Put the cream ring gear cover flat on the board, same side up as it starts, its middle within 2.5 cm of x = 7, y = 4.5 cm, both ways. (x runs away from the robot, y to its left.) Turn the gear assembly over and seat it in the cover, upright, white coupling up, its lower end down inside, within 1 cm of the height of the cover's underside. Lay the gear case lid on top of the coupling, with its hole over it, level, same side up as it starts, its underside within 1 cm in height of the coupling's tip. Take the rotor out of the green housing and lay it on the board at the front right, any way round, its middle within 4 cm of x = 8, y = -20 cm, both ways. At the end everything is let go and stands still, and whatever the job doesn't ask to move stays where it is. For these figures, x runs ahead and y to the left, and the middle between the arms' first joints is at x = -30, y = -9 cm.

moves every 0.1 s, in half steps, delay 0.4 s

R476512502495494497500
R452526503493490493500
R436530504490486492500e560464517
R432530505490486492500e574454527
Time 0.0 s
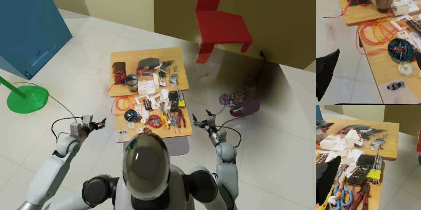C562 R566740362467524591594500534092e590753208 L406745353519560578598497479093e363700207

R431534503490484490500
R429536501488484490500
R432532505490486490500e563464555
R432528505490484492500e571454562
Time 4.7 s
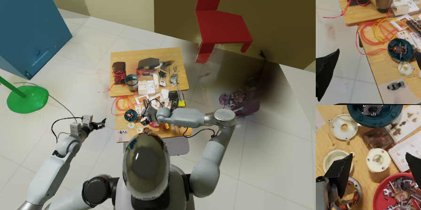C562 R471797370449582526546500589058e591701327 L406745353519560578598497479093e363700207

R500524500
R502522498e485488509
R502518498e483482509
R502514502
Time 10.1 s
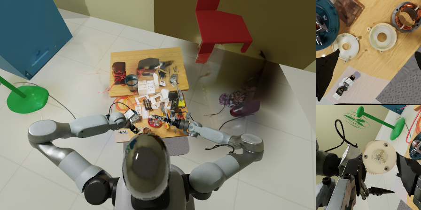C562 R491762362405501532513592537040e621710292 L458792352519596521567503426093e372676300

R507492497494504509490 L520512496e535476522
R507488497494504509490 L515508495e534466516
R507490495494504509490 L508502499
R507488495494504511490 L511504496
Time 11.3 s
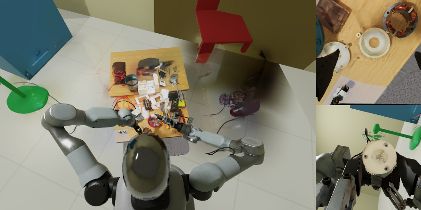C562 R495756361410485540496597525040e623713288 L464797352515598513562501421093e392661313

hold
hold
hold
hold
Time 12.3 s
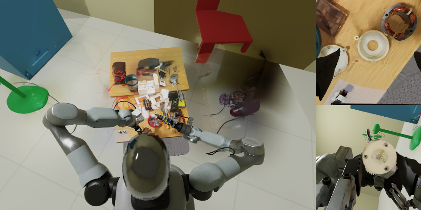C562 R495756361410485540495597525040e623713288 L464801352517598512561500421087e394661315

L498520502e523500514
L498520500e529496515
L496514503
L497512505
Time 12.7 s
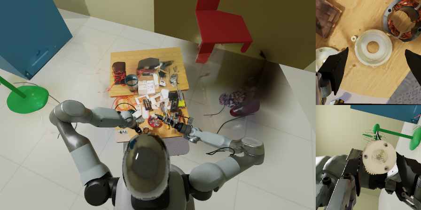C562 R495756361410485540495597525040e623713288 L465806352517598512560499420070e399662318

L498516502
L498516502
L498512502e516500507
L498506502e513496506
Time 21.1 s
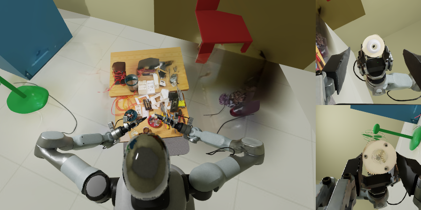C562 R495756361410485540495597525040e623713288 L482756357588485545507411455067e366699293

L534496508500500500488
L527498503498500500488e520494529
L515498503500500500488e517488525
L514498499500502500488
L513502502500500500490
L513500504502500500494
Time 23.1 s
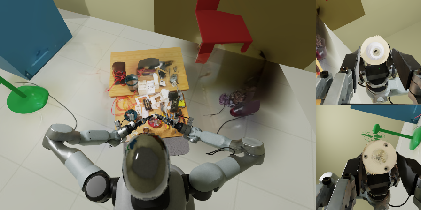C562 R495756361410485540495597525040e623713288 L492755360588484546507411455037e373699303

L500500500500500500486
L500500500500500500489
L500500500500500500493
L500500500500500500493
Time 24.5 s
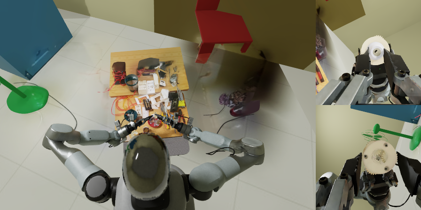C562 R495756361410485540495597525049e623713288 L492755360588484546507411455017e373699303

hold
hold
R524504489 L481502497500502510490
R547508479502500498500 L464502493500504520490
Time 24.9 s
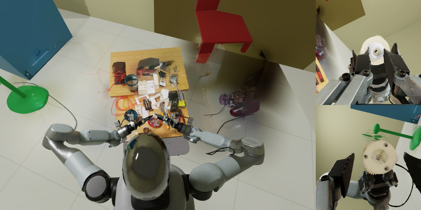C562 R495756361410485540495597525062e623712287 L492755360588484546507411455017e372697301

R565514478508498490500 L458506492500504524490
R567510479515496485500 L465512488501506526490
R559508491514498485500 L474512491502506522490
R554504494517496483500 L476518490503506526490
R554502494522494478500 L473530487500508535490
R555500502524496475500 L473528487501508536490
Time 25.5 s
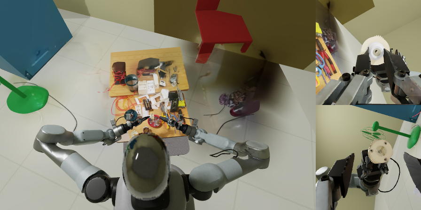C562 R505757356408487538499595530062e626709282 L486757358590498543519413455017e369690297

R551498503526496475500 L475528486503508536490e490456469
R549496503526496475500 L475530484501508536490e493462471
R550496505526496475500 L473528487501508536490
R550494505526494477500 L475526484503508536490
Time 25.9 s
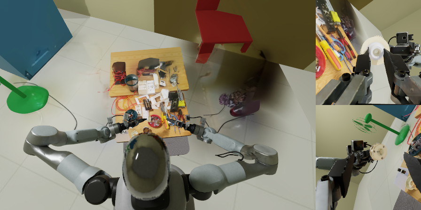C562 R516759354406496533511589543062e629703275 L480762356591518538536420452017e366680292

R550494505526494477500 L475530484503508536490
R552496505526496475500 L476530482501510536490
R549494503526496475500 L477530484501510536490
R547494503526494477500 L477530484503510536490
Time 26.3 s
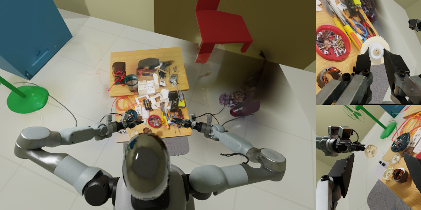C562 R526759353405508529524576560062e631698268 L474769354584542533554433449017e366671288

R547492501526494477500 L476532482501510536490e520466508
R549494503526496477500 L474532482501508536490e523468512
R547494501526494477500 L477528486503508536490
R545494500526494477500 L476530482501510536490
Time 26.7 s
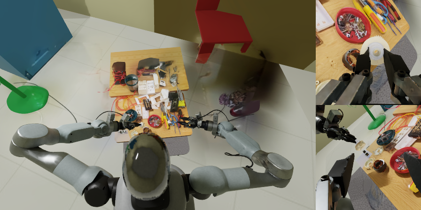C562 R536760353406521527534558574062e633694262 L469776351571564529567451444017e370661288

R547492503526494477500 L476532482501510536490
R547494501526494475500 L477540484501510536490
R545494502526494477500 L479542484501510536490
R525492501516498487500 L489528486500506520490e526500528
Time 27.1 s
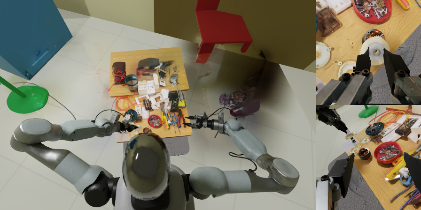C562 R546760353409532527539537585062e633691255 L463783348553581526574471440017e376654292

R514494501509500492500e499486492 L498526488500504508490e508516519
R512496500509498492500e499486494 L495534493500502508490
R514500499507498493500 L495532495500502508490
R510500500507498495500 L496524501501502506490
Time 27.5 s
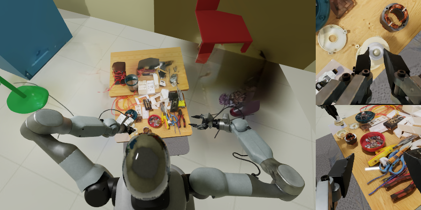C562 R556760353415542530539515591062e633689249 L458791346532591525575491435017e386649301

R508498500505498495500 L496520501
R508498500503500495500 L498518500501500504490
R506498501504500497500 L498516500
R504496501506500497500 L500514498499502504490
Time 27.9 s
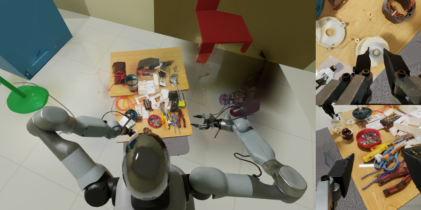C562 R558760353416545532538507592062e633687247 L456797344527593524575496433017e388652305

R504498501 L498514498
R504496501504498497500 L498514500
R502498502 L498510500
R502496502 L498504502
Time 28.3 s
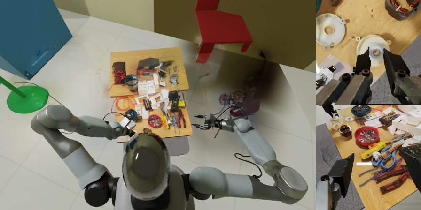C562 R560760353418546532538504592062e633687247 L456800344525594524574497433017e390653307

hold
hold
hold
hold
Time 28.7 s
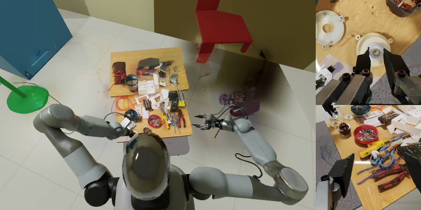C562 R561760352418547532538502593062e633687246 L456802344524594524574498433017e391654309

L500504500500500502490
L500506498
L502508498
L500510500
L500510502
L500508502
L500508500
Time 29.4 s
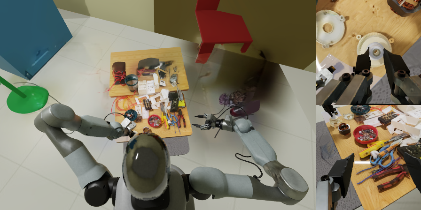C562 R561760353418547532538501593062e633687246 L456803344523594524574499433017e391655310

L500508500
L500510502
L498512502
L498506502
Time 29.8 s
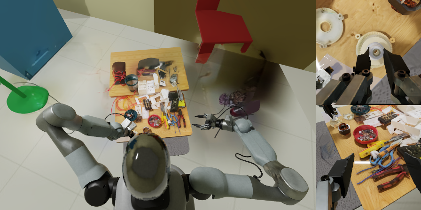C562 R561760353418547533538501593062e633687246 L456805343523594524574499433017e392656311

hold
hold
hold
L500502500502500502540
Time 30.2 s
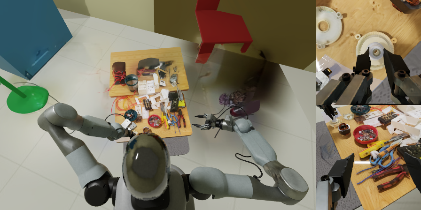C562 R561760353418547533538501593062e633687246 L456806344524594524574498433017e392658312

L500502500502500502540
L503500495500500500540
L502498498500500500531
L498472502498494500519
L496444509498488500510
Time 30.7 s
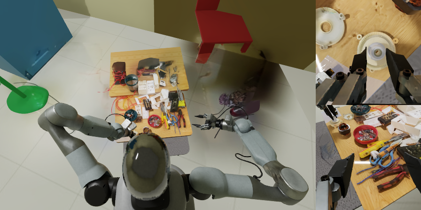C562 R561760353418547533538501593062e633687246 L455807344523594525574500433033e392658312

L496454523498478500500
L492478524496468503500
L489490527496464503500
L489494529494464503500e494514503
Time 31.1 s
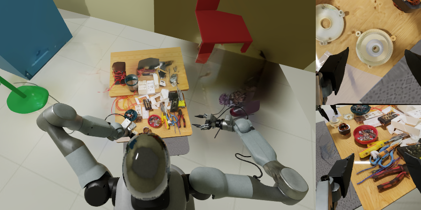C562 R561760353418547533538501593062e633687246 L455801344522595524577499436073e392656310

L489498529494464503500e495516507
L489496530496464501500
L489496530496464501500
L487496531494464503500
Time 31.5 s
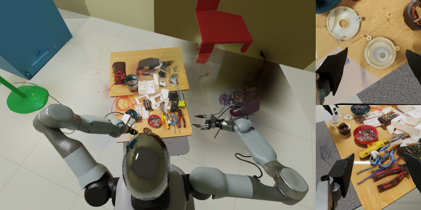C562 R561760353418547533538501593062e633687246 L453799348515596525590498455074e391654309

L487496531494466503500
L487496531496464503500e480538504
L492498520498480502500e467546498
L497500515498482498500
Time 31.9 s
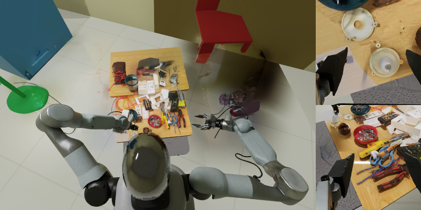C562 R561760353418547533538501593062e633687246 L450798354506597522599498485074e390657310

L493500516496476501500
L492498520498478502500e482538501
L496498513498488502500e471548495
L498500509498488498500
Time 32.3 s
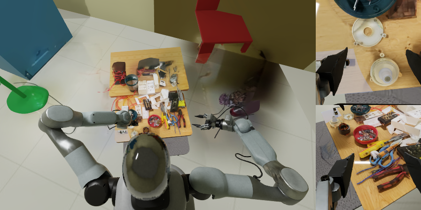C562 R561760353418547533538501593062e633687246 L449798358501598520600498504074e388663311

L496498511498484500500
L490498514498482502500e479546498
L492500514498482500500e472564493
L496502509498486498500
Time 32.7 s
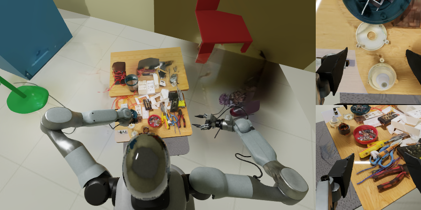C562 R561760353418547533538501593062e633687246 L448797360498598518599499514074e385669311

L499500506
Le496512499
Le496512499
hold
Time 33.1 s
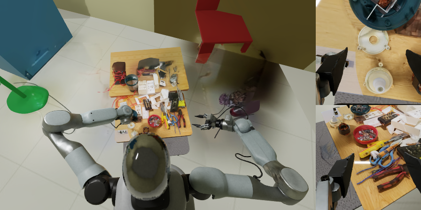C562 R561760353418547533538501593062e633687246 L447797362496599516596500527074e382677311

hold
hold
hold
hold
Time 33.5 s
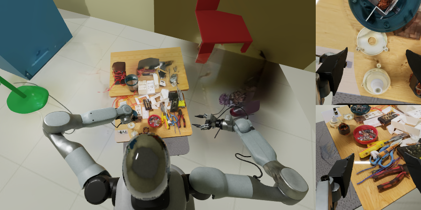C562 R561760353418547533538501593062e633687246 L447797363496599516596500527074e381679310

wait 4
L498526500500500500494
L496548503500498500494
L496552499e497558505
L498540500e489564498
L502524500
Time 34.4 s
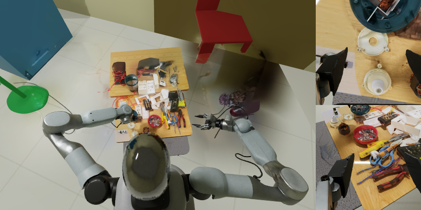C562 R561760353418547533538501593062e633687246 L447798364496598517596499527073e381681310

L502518502
L501518504e495536497
L502520500e493544493
L502518498
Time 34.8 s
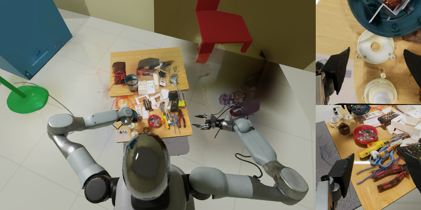C562 R561760353418547533538501593062e633687246 L446807363495599516596500528068e380690311

L502514500
L500512500
L502514500e500522498
L502514500e500524498
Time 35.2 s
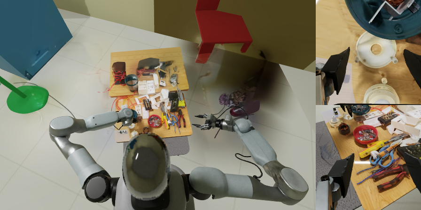C562 R561760353418547533538501593062e633687246 L446810364495599516596500528068e379695310

L502508498
hold
hold
hold
